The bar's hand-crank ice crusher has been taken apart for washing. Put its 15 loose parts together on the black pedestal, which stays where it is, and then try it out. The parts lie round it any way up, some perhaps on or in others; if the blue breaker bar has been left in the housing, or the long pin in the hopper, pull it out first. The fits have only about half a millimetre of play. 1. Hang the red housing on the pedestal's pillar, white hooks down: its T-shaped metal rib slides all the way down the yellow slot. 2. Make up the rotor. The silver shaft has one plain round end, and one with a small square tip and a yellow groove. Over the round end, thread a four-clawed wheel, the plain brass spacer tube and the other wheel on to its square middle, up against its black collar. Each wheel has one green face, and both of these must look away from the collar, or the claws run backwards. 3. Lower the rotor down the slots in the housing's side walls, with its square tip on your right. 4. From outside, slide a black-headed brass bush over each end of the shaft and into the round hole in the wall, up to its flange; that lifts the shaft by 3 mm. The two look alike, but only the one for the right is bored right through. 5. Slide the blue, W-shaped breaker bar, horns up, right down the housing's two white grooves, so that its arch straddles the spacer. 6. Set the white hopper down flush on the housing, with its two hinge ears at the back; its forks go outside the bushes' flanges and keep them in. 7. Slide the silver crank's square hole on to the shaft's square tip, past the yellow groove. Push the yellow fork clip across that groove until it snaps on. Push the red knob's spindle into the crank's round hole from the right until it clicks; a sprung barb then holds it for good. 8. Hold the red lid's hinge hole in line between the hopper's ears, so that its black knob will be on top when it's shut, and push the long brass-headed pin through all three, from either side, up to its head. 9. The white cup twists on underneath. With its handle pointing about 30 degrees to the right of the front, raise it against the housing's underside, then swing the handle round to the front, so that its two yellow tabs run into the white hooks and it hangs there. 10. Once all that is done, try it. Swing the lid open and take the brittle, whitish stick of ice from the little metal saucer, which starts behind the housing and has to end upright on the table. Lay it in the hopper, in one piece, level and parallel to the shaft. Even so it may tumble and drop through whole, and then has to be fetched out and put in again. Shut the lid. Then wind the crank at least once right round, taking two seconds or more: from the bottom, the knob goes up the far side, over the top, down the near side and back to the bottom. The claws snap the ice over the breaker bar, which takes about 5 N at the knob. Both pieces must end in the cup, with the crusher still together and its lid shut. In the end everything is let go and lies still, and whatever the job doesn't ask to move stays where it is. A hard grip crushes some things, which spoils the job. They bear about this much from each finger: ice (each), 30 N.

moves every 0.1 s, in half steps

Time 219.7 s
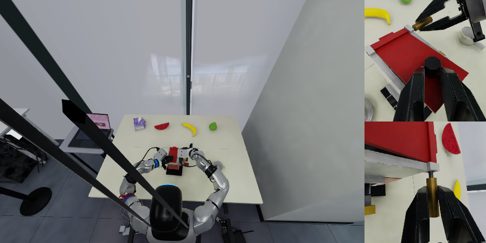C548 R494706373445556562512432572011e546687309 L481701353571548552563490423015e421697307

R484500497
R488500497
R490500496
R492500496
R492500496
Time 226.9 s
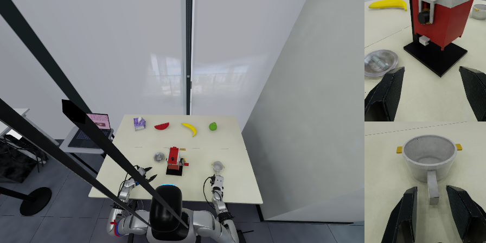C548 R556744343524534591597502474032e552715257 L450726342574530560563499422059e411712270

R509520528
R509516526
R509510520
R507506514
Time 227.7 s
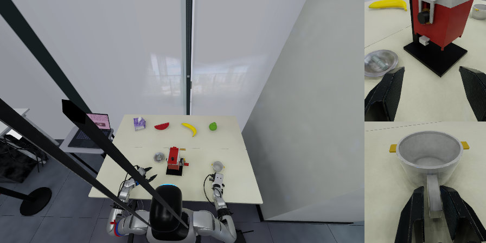C548 R558747347524535591597501474014e552717262 L450726342574530560563499422059e411712270

R500496504502500498483
R500498504502500498491
R500498502500500500491
R500496502500500500491
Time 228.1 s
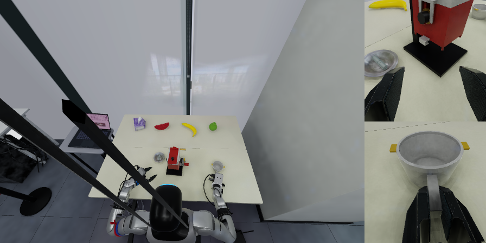C548 R558747348524534591597500474010e552717262 L450726342574530560563499422059e411712270

R500490500
R500484500
R502462500
R504446500
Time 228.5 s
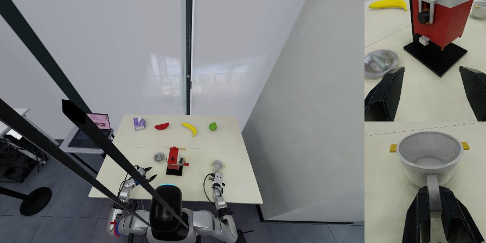C548 R557743348524534591597500475010e553716262 L450726342574530560563499422059e411712270

R502458500
R500480500
R504498498
R504498498
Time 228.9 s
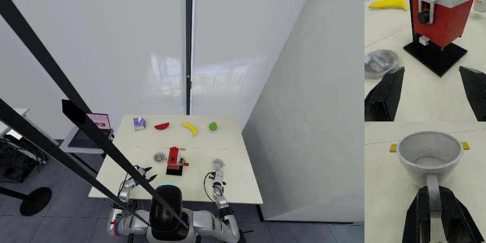C548 R557739348524534591597500475010e554714262 L450726342574530560563499422059e411712270

hold
hold
hold
hold
R481494479504482502491
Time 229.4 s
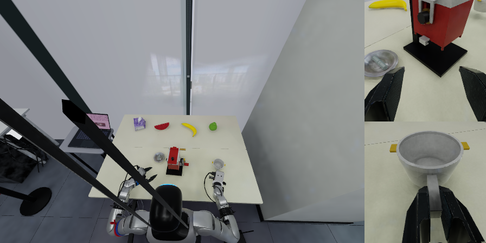C548 R557739347523534591597500475010e555714260 L450726342574530560563499422059e411712270

R460488460506464502491
R424478447510450502491
R398468449514444501491
R380472449512444501491
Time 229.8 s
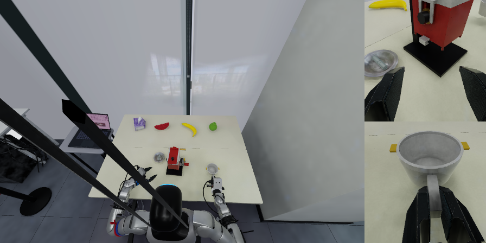C548 R545737337497532595600502503010e556708252 L450726342574530560563499422059e411712270

R372480452508446502491
R366490458504450500491
R364498460502452500491
R362506464500452498491
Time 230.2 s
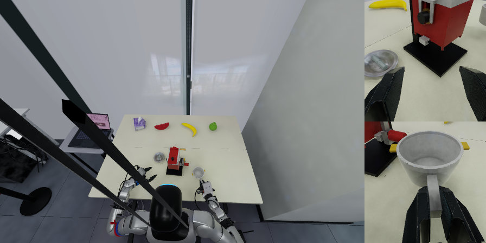C548 R523735331469529591595501532010e555708251 L450726342574530560563499422059e411712270

R360512468498454496491
R361520476494454496491
R361528482490452494491
R382540497486454491491
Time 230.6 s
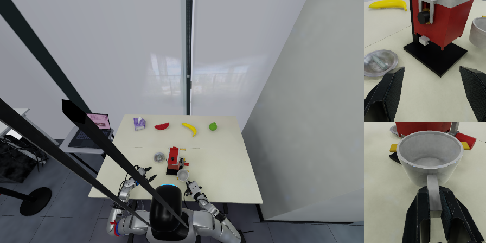C548 R499736330446530579582498557010e554714260 L450726342574530560563499422059e411712270

R400546506483456489491
R444542503484474493491
R474530491488488497491
R489516486492496500491
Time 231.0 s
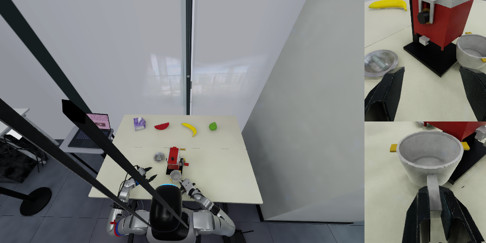C548 R491741332438538569573497568010e551718269 L450726342574530560563499422059e411712270

R490504490
R490504492
R490502492
R492502494
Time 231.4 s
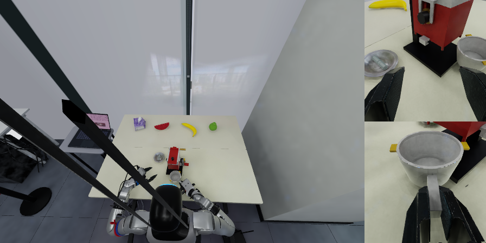C548 R490742331437538568573498568010e551718269 L450726342574530560563499422059e411712270

R496500498
hold
Re494506494
Re494506494
